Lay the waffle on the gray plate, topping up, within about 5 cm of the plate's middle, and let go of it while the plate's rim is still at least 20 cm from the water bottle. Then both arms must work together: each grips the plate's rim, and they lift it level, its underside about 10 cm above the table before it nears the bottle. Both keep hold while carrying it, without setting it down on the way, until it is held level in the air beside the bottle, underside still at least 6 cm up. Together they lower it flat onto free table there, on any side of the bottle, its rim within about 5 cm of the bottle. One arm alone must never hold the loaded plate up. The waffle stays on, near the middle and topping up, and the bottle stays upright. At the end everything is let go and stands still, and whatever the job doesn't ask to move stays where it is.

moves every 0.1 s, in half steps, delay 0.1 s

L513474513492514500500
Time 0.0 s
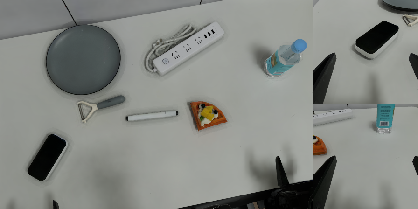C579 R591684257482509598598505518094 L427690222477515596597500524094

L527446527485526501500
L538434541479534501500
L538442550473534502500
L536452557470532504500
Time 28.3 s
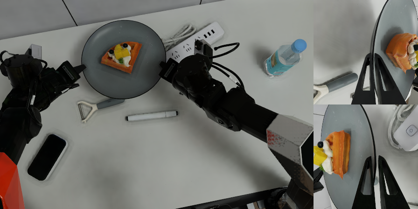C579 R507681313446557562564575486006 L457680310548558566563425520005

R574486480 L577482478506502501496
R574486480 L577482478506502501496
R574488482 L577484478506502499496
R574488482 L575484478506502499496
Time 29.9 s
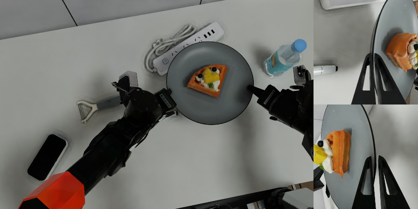C579 R561679298445556562564576488006 L511679295548557567564425517005

R573498484 L574496482
R567500486 L567496486
R549500491 L552498489
R538504494 L539504492
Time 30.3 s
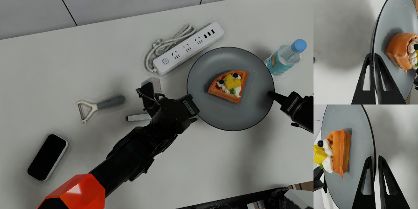C579 R575680294445556562563576488006 L525679291548557567564425517005

R532508495 L530508494
R528512496 L526508496
R521510497 L519508496
R517508498 L515506497
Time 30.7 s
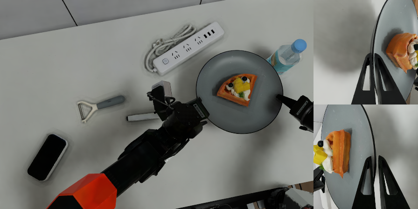C579 R580682292445556562563576487006 L531681290548557567564425517005

R516506500 L515504499
R515506499 L515502499
R515506499 L513504499
R515506499 L513504499
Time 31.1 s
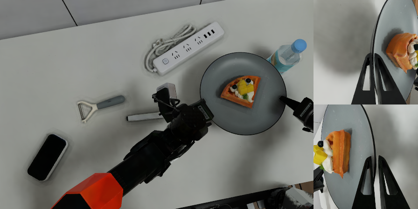C579 R583683292446556563564576487006 L533682289548556567564425517005

R508504500 L508500500
R504500501
L500494500
L500494500
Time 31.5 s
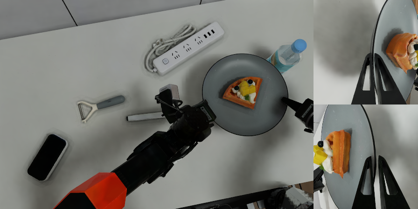C579 R585684292446556563564576487006 L535684289548556567564425517005

L500494502
L500494502
L500494500
L500494500
L500496500
L500496502
L498496502
hold
R500530500 L498526500
R500558500 L500556500
R499576496 L498574500
R499574494494500501494 L498572500
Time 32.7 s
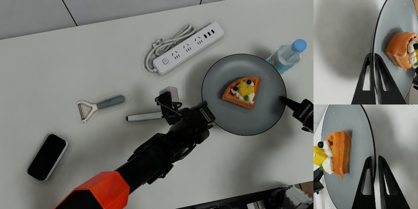C579 R585689293445554564564576490006 L535688289549555568563424516005

R499560494 L500560500
R499536496 L500538502
R499530496 L499532504
R498530498 L499530504
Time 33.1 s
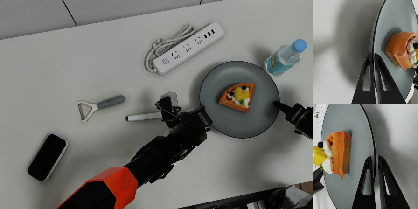C579 R585698292445555563563577489006 L535697288549556567564425516005

R497532495 L497534503
R497528495 L497530503
R497522495 L497526503
R497520495 L497524503
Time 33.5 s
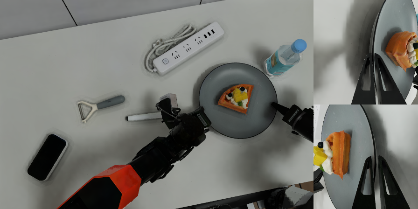C579 R585702292446555564564576489006 L535702288549556567564425516005

R497522495 L497524503
R497522495 L497524503
R497518495 L497518503
R497510495 L497512503
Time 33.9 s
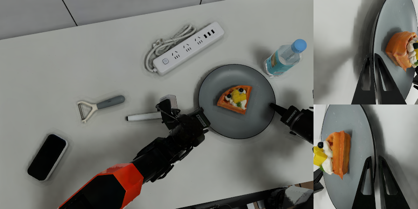C579 R585705292446555564564576489006 L535704288549556567564425516005

R497506495 L497508503
R497506495 L498508502
R497506495 L498508502
R497506495 L497508503
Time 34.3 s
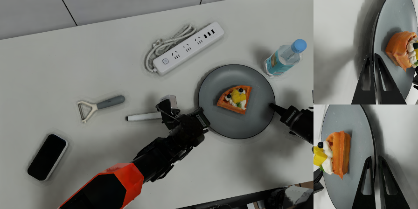C579 R585706292446555564564576489006 L535705288549556567563424516005

R499504496 L498506502
R499504496 L498504502
R498502498 L498504502
hold
R500502498500500500514 L500502502498498500514
R498502498500500502511 L500502500498498500513
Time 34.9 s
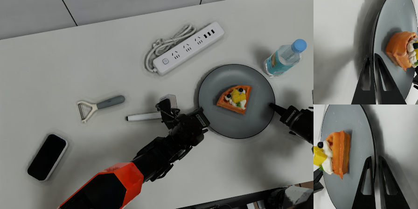C579 R585706292446555564564576489008 L535705289549555567563424516006

R500500500500500502507 L500504498500500502509
L501502496
R508488490 L493492484
R519480478 L485482474
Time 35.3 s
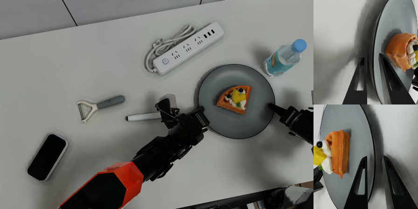C579 R585706291445556562563576488017 L535705289548556568563424517016

R528460478 L479462467
R530450478 L479444465
R521440488 L490428473
R515434499 L498420483
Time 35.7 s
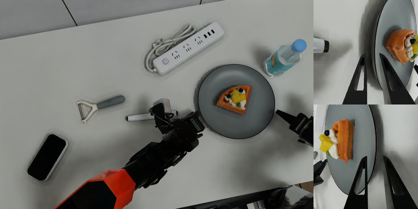C579 R588700286444556561563577487017 L530701284547557567565426518016

R507454504 L502440490
R505480503 L503464495
R502496500 L504488493
L504496493
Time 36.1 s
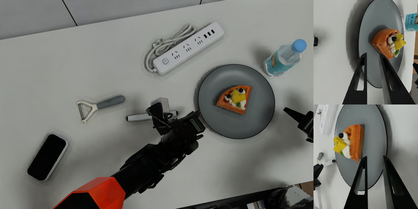C579 R590693286445555563563576488017 L530692283548555568564425517016

L504498493
L503498495
L503496497
L501496496
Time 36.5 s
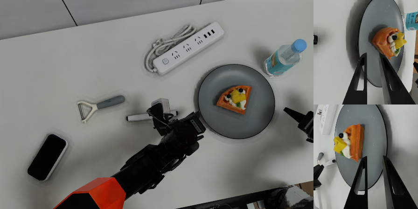C579 R590693286445555563563576488017 L530693283548556568564425517016

L500496498
hold
hold
hold
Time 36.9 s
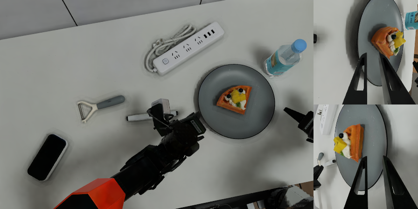C579 R590693286445555563563576488017 L530692282548556568564425516016

hold
hold
hold
hold
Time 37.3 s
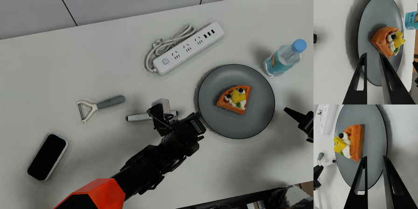C579 R590693286445555563563576488017 L530692282548556568564425516016

hold
hold
hold
hold
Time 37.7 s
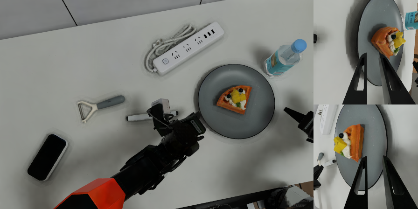C579 R590693286445555563563576488017 L530692282548556568564425516016

hold
hold
hold
hold
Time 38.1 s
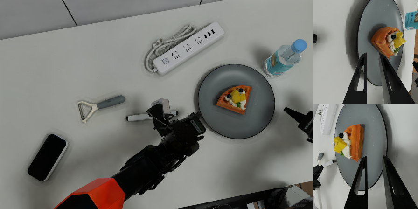C579 R590693286445555563563576488017 L530692282548556568564425516016

done
